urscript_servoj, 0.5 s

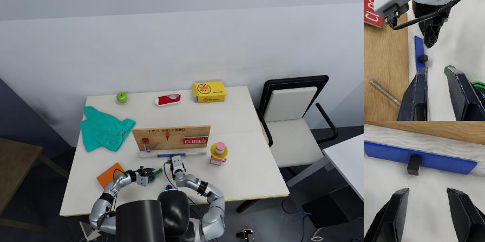R joints -56 -22 48 -5 82 34 -67, 361 -6 54, 78 13 -61, 18 -98 2, 41. L joints -40 81 -44 0 -20 -34 -30, 291 117 125, 35 -82 -46, -71 9 -70, 19. Camera -82 -23 1177, 55 -2 -84, -5 -100 -1
servoj([-0.9705, -0.3846, 0.8394, -0.0861, 1.4304, 0.5889, -1.1631]) # right
rq_move(125) # right
servoj([-0.6931, 1.4198, -0.7603, 0.0058, -0.3420, -0.5916, -0.5239]) # left
rq_move(193) # left

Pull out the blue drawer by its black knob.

servoj([-1.0286, -0.2861, 0.8497, 0.0434, 1.4217, 0.5693, -1.1544]) # right
rq_move(127) # right
rq_move(191) # left
